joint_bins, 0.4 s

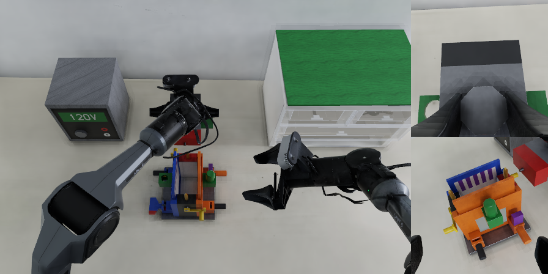R joints 2 92 -51 70 64 -103, 298 -101 198, 15 84 -52, 92 -31 -24, 99. L joints -35 124 -104 30 48 -49, 498 62 157, 61 4 -79, 2 -100 -3, 36. Camera 4 4 865, 51 0 -86, 1 -100 0

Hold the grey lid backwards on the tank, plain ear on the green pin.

126 137 137 148 127 131 254 117 103 145 132 138 120 0
